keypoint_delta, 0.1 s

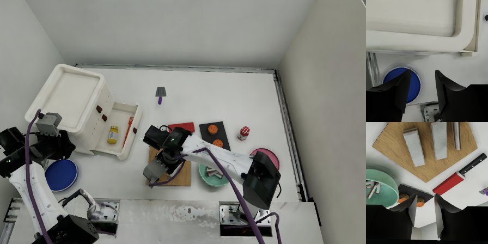R -11 812 288, -9 99 10, -74 -14 66, 29. L -419 765 305, 15 68 72, 99 -6 -16, 42. Camera 963, 2 88 47, 100 -2 0

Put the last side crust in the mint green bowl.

R459510521504495461500506441 L497499502503497504494493508
